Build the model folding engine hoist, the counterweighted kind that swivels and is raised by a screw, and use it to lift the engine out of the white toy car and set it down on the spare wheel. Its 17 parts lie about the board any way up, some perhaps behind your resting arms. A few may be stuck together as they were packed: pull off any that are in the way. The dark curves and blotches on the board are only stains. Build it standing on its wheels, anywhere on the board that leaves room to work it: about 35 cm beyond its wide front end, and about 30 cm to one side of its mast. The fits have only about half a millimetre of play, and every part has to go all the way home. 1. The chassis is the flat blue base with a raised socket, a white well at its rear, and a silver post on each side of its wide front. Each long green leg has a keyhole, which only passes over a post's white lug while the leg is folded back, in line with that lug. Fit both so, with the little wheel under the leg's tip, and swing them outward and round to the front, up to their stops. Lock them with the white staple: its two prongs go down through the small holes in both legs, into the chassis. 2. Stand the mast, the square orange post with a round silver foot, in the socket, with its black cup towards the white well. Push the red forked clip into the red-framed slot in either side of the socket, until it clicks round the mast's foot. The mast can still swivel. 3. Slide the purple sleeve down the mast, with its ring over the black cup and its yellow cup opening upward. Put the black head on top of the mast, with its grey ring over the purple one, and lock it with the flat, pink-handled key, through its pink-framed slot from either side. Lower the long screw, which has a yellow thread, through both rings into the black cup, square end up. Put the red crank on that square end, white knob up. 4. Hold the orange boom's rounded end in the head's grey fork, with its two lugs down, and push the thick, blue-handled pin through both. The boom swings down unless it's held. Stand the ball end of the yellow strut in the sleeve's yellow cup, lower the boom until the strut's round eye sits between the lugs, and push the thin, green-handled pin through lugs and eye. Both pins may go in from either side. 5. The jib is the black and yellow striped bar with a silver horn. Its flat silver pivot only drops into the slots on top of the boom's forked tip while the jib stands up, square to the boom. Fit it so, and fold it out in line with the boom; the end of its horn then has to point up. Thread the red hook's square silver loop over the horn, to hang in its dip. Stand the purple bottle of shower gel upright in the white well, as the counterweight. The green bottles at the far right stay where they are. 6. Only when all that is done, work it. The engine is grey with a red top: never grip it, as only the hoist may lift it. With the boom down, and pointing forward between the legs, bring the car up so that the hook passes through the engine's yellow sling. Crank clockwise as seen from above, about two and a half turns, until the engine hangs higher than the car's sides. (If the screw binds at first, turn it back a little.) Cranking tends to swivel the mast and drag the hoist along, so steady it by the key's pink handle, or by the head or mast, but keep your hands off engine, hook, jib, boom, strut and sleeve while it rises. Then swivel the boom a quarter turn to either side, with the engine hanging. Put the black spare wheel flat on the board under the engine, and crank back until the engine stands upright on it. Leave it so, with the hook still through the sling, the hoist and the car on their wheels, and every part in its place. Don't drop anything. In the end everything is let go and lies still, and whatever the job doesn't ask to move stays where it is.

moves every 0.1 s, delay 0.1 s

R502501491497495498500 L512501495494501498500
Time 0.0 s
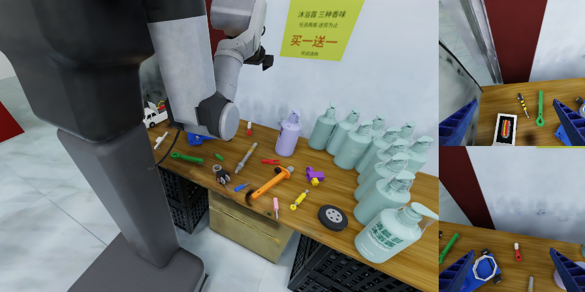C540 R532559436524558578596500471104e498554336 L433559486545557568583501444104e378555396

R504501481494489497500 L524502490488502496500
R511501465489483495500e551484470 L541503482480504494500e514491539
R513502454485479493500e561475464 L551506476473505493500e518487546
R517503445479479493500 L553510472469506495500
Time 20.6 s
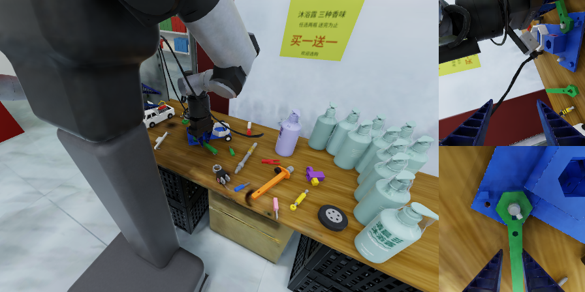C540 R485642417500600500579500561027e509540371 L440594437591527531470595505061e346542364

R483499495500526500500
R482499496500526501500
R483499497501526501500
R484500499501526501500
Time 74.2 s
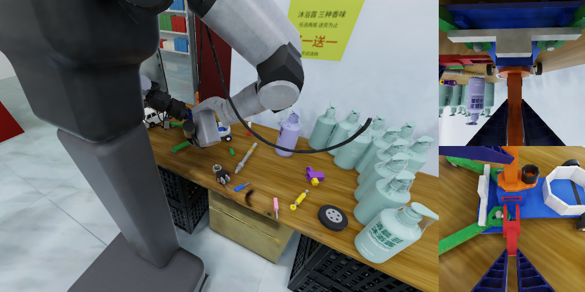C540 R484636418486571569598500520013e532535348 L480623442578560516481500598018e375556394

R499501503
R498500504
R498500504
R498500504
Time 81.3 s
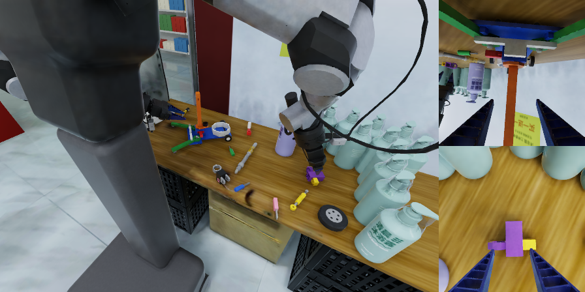C540 R595632373550586509504508400050e546517329 L464617440585549519475508596059e359552388

R502501497
R502501497
R501500497
hold
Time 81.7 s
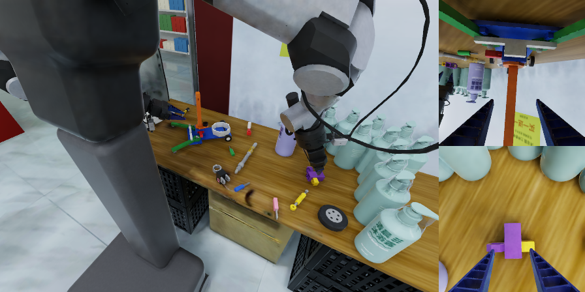C540 R595632372550586509504508400050e545517329 L464617440585549519475508596059e359552388

hold
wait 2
R504508500
R507515501501501500500
R511520501
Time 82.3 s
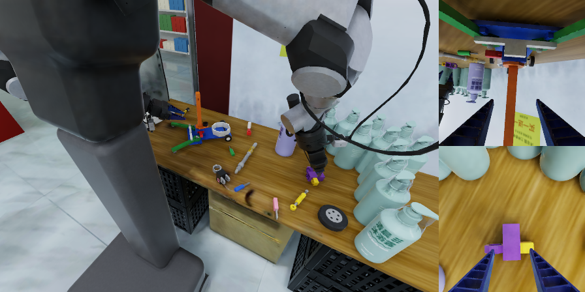C540 R596635372550586509503509400050e544520331 L464617440585549519475508596059e359552388

R514521501
R513517501
R511512501
R507505500500500499460
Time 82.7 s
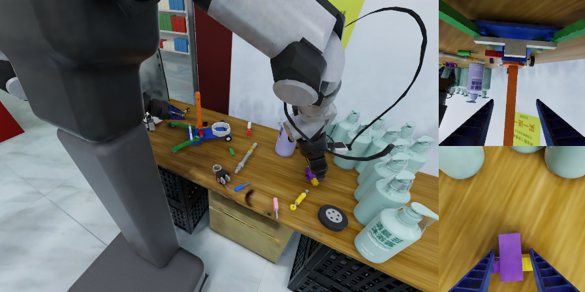C540 R600643372550586509503509400050e541526337 L464617440585549519475508596059e359552388

R503501500500500499460
R501500500500500500464
R500500500500500500473
R501500500500500500473
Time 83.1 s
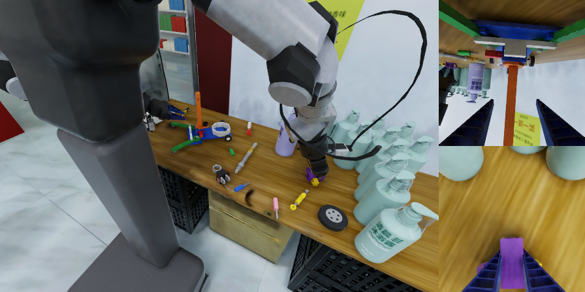C540 R601643373550586509503509400028e540527339 L464617440585549519475508596059e359552388

R500500500499500500473
hold
hold
hold
